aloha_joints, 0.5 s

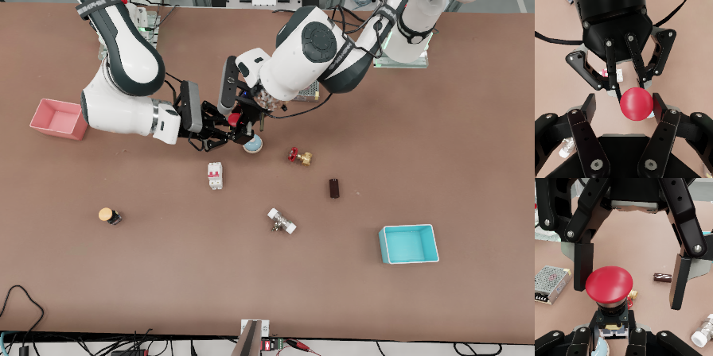R joints 30 14 0 -118 73 125 -120, 472 -65 245, -15 81 -56, 98 18 -1, 31. L joints -49 23 5 -93 -32 132 66, 483 -59 295, -1 -47 -88, -100 5 -2, 72. Camera 868 28 1041, -31 0 -95, -2 100 1
[-0.857, 0.401, 0.091, -1.621, -0.556, 2.308, 1.155, 0.81, 0.523, 0.246, -0.007, -2.052, 1.266, 2.182, -2.100, 0.35]

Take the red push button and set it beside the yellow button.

[-0.810, 0.254, 0.107, -1.632, -0.507, 2.142, 1.132, 1.00, 0.474, 0.226, -0.033, -2.078, 1.253, 2.146, -2.129, 0.00]
